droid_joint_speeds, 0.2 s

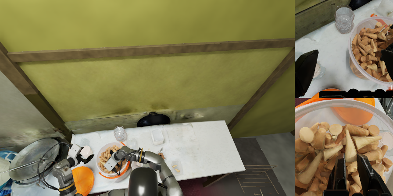R joints -89 9 62 31 6 15 56, 208 231 177, -10 62 -78, 58 67 46, 15. L joints 19 84 63 6 -33 54 -82, 235 342 289, 70 -41 -58, -49 -87 3, 82. Camera -81 0 1132, 66 -1 -75, -1 -100 1

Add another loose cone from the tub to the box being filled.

[-0.21, -0.42, -0.26, -0.59, 0.20, 0.45, 0.34, 1.00, 0.00, 0.00, 0.00, 0.00, 0.00, 0.00, 0.00, 0.00]
